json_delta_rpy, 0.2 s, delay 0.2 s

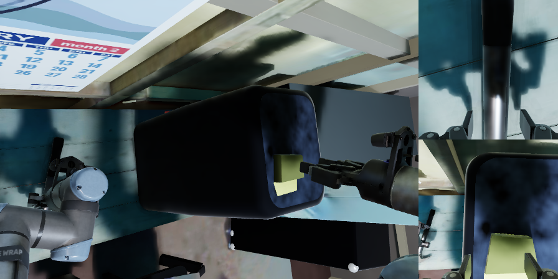R 430 -392 660, 28 -3 -96, 7 -100 5, 61. L 373 -43 23, -17 4 -98, -19 -98 -1, 55. Camera 429 209 1044, 10 -64 -76, -7 -76 64

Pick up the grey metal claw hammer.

{"left": {"position": {"x": 0.6, "y": -0.2, "z": -1.2}, "grip": 0.58}}
